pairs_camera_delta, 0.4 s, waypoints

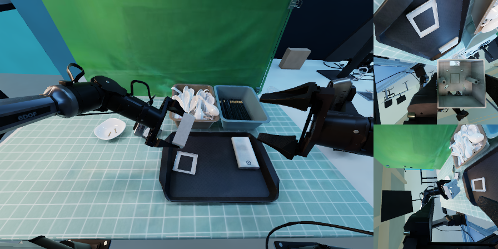R 166 -10 286, -78 -21 59, 26 75 61, 99. L -20 20 410, 80 42 43, 35 -91 24, 88. Camera 521, 2 -68 -73

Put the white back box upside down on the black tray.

R: grip=+1 | L: position x=+50 y=-23 z=-47 rotation rx=-22.0 ry=+3.7 rz=-17.4 grip=-7
